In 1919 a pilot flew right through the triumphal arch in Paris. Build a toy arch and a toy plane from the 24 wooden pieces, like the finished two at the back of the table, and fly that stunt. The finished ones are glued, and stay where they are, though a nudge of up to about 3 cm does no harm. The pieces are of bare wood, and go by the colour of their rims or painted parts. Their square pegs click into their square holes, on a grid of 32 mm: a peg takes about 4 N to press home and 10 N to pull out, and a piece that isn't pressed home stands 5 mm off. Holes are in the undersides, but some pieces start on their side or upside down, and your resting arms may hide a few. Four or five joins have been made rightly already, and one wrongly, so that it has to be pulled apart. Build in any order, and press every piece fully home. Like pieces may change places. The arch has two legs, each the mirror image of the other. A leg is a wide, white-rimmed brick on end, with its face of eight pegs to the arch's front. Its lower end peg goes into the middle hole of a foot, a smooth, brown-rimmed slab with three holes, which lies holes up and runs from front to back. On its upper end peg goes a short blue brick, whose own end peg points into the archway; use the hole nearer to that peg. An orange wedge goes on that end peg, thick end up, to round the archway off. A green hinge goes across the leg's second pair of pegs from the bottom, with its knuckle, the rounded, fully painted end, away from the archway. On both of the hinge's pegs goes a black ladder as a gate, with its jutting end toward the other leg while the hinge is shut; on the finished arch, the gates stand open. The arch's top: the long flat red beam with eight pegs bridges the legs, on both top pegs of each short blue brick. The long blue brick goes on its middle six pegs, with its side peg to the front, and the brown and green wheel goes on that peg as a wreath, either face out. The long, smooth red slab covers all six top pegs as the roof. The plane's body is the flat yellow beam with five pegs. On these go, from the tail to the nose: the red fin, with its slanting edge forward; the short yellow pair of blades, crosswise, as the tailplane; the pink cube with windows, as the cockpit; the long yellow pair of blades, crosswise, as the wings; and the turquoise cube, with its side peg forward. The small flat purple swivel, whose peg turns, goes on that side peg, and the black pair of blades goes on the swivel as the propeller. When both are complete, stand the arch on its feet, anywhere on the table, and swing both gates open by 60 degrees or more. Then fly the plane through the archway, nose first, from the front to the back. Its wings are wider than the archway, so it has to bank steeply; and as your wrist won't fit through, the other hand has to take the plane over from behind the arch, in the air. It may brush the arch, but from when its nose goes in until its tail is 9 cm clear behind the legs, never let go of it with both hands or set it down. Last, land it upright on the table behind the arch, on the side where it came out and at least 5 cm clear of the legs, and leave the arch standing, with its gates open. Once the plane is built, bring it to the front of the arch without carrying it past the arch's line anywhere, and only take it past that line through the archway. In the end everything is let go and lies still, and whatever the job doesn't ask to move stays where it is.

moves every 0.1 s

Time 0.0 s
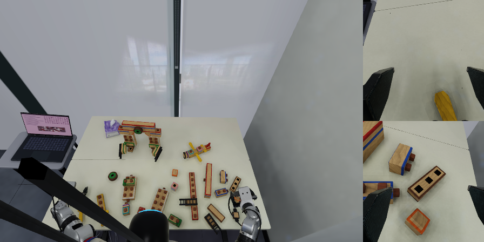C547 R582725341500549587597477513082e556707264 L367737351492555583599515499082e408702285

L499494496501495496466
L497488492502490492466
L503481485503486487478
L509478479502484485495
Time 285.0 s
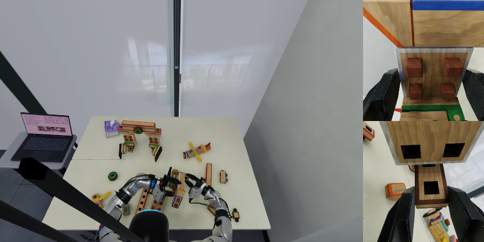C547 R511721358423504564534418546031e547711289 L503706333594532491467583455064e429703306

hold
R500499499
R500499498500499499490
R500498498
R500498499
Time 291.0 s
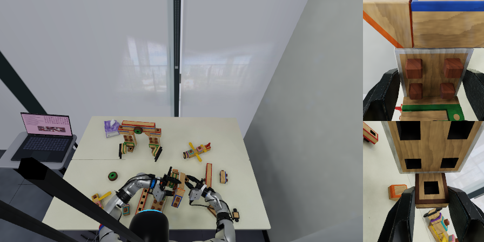C547 R511720355423506564533418547031e550710285 L503706334594533492467583454064e429703307

R500500499500500500514
R500500500500500500512
R500500500500500500509
R503504503 L503496493502504498490
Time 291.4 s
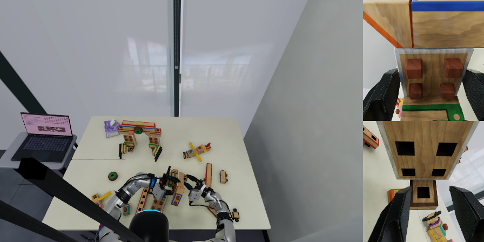C547 R510719354422504562532417546041e550710285 L502708336594535494467581452064e429703306

R504505503498502500500 L503495493502504498490
R503504502 L503496495501503499490
R503504502 L503496496
R503504502 L502497497
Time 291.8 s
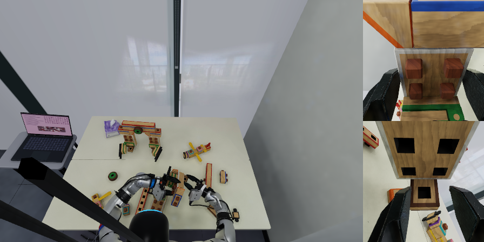C547 R510719354422504562532417546041e550710285 L502708335593535493466581453064e429703306

R502503502 L502497497
R502503502 L501497498
R502502502 L501497498
R501502501 L501497498
L501498498
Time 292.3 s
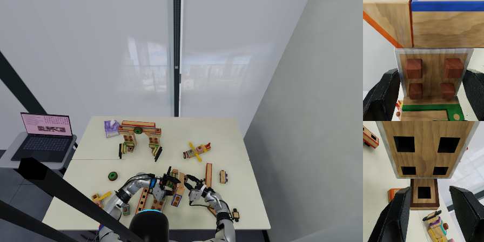C547 R510719354422504562533417546041e550710285 L502707335593535493466581453064e429703307

L501498498
L501498498
L501498499
L501498499
hold
R504501498
R506501496
R510500492
R513501491
R512502493 L499501502
